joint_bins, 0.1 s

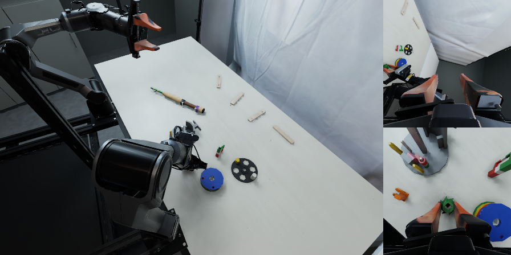R joints 42 86 -22 6 12 -5, 181 -135 29, 25 23 -94, 66 -75 0, 24. L joints 7 54 -48 -86 60 -15, 222 104 402, 50 -86 -8, 24 4 97, 46. Camera 14 -423 688, 33 51 -79, 84 -54 1

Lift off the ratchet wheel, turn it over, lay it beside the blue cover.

128 128 128 128 128 128 0 128 128 128 128 128 128 120
